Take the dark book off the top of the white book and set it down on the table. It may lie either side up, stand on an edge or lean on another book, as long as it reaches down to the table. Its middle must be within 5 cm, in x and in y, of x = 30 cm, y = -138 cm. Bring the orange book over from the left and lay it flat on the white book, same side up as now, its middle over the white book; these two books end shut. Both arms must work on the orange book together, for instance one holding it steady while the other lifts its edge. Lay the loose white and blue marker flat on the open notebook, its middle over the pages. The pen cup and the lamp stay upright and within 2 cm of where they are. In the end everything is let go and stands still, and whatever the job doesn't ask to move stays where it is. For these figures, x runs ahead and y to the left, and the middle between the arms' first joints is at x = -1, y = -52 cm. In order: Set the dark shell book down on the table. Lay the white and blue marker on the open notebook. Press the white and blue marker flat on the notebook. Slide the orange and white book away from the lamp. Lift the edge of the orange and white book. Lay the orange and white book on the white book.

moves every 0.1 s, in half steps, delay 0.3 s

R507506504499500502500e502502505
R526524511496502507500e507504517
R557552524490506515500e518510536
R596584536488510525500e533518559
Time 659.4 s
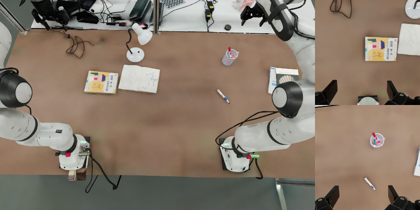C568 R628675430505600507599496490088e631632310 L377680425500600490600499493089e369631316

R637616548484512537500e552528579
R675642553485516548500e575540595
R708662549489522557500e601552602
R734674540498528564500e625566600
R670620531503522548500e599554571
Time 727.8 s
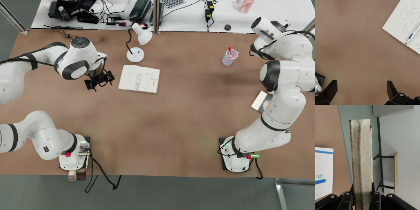C568 R726721426589542480541409491028e634643336 L428729367501600496591500542089e344633288

R492512498502494510490
R487512503500494509490
R490510502500494509490
R496508498500494509490
R499506497501496507490
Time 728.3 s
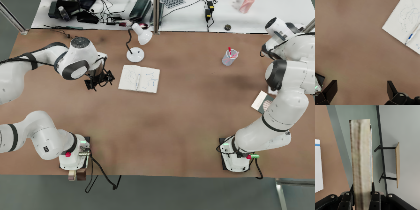C568 R738720418586543474541410487028e638642334 L428729367502600497591500542089e344633288

R501502494502496505490
R503500495
R504500496
R504500497
R504500502
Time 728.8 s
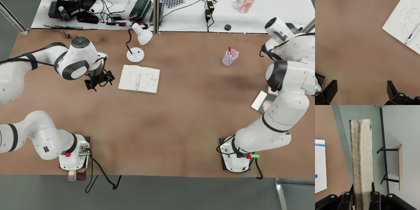C568 R736721418585546476545411488028e637641333 L428729367502600497591500542089e344633288

R503500504
R502500505
R502500505
R502500505
R503500504
R503500504
R503500504
R503530504
R503560504
R503568504
R502586501
R502594501
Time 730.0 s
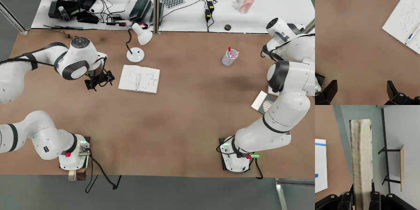C568 R736722417585548477546412488028e638641332 L428729367502600497591500542089e344633288

R502592501503504495490
R504596500503504495490
R504596500503504495490
R504592500504504496490
R507594499504504496490
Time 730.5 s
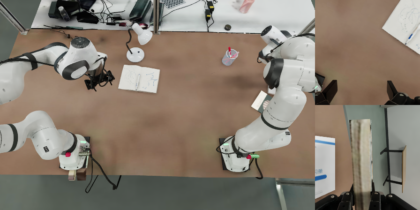C568 R736737418585548477547412490028e638645339 L428729367502600497590500543089e344633288

R507594499504504496490
R509588500505502494490
R509588500505502494490
R510590503504502493490
R510568503504504493490
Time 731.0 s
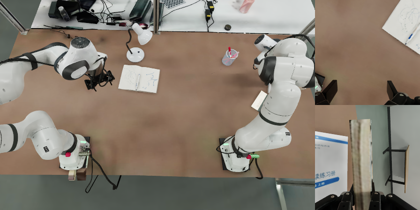C568 R736756417584549477548413490028e638652347 L428729367502600497591500543089e344633288

R512560504504504493490
R513554506504504491490
R512536504505504494490
R511522501505504494490
R506522501507504499514
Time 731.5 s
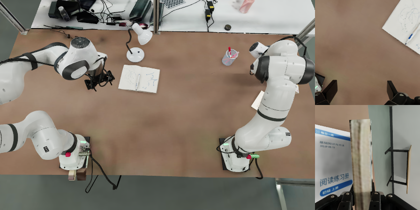C568 R736772417584549477548413490028e639659354 L428729367502600497591500543089e344633288

R501528503509504504500
R497540501510504512508
R494556499510504516500
R494564495510506521504
R497568487510506525508
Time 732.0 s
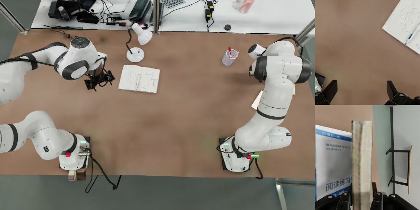C568 R736776418584550477548413489038e640662356 L428729367502600497591500543089e344633288

R504570484508508529516
R504570482507506530507
R495558484505506522516
R481546488502506514507
R466538492500506509507
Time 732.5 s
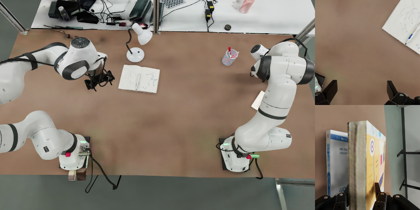C568 R735784420576562482560421485053e644663355 L428729367502600497591500543089e344633288

R452536498499506506500
R439532501499506506500
R433524500498508504500
R432496498499508502500
R434470494497510501500
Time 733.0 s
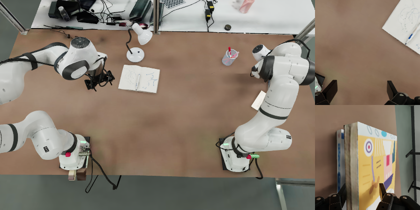C568 R732788421573566483564425484060e646663355 L428729367502600497591500543089e344633288

R438442489499510502500
R441420484499510502500
R445408480498510504500
R449404472497508505500
R450408466496508507500
